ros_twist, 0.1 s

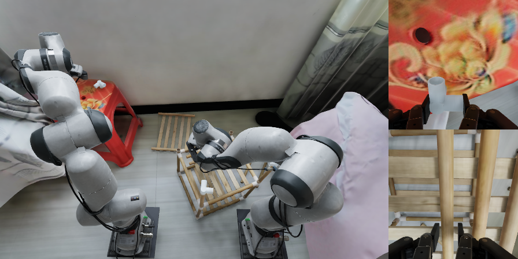R 333 -72 292, 8 -19 -98, 92 39 0, 31. L 501 662 522, -23 13 -96, -51 -86 1, 48. Camera -170 26 1345, 54 0 -84, 2 -100 2

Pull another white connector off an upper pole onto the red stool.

right_twist: {linear: {x: 0.000, y: 0.000, z: 0.000}, angular: {x: 0.00, y: 0.00, z: 0.00}}
right_gripper: {position: 0.030}
left_twist: {linear: {x: 0.001, y: 0.009, z: -0.032}, angular: {x: 0.00, y: 0.00, z: 0.00}}
left_gripper: {position: 0.008}
